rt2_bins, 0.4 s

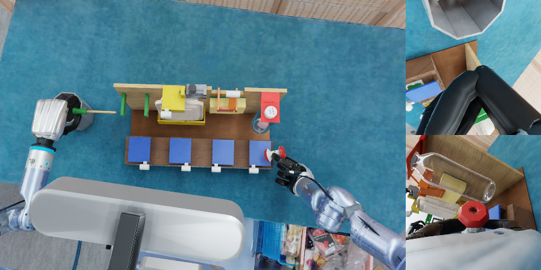R 373 -219 127, 71 67 -21, 16 -45 -88, 18, tips -14 95 110, -33 108 140, -35 76 91, -47 74 74, -60 69 60. L 401 333 182, 41 -48 -77, 91 12 40, 15, tips 7 97 112, 29 107 142, 31 83 91, 43 85 73, 56 79 58. Camera 228 -37 1107, 17 3 -98, 16 -99 0

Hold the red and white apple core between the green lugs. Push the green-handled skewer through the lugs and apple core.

0 128 213 145 155 152 119 255 128 128 128 128 128 128 128 128 128 128 128 128 128 128 128 128 128 128 128 129 128 255 128 128 128 128 128 128 128 128 128 128 128 128 128 128 128
